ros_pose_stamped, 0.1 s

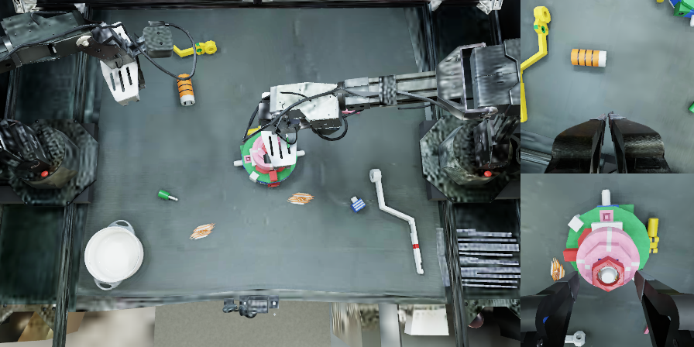R 11 -29 114, -2 0 -100, 99 11 -2, 58. L 126 242 174, 6 -19 -98, -96 -27 -1, 0. Camera -264 -1 990, 24 0 -97, -1 -100 0
right_pose: {position: {x: 0.0112, y: -0.0293, z: 0.1137}, orientation: {x: -0.665, y: -0.746, z: 0.005, w: 0.006}}
right_gripper: {position: 0.0578}
left_pose: {position: {x: 0.1263, y: 0.2425, z: 0.1735}, orientation: {x: 0.792, y: -0.602, z: 0.082, w: 0.059}}
left_gripper: {position: 0.0000}

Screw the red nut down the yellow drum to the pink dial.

right_pose: {position: {x: 0.0110, y: -0.0244, z: 0.1163}, orientation: {x: -0.654, y: -0.757, z: 0.005, w: 0.006}}
right_gripper: {position: 0.0581}
left_pose: {position: {x: 0.1263, y: 0.2425, z: 0.1734}, orientation: {x: 0.792, y: -0.602, z: 0.082, w: 0.059}}
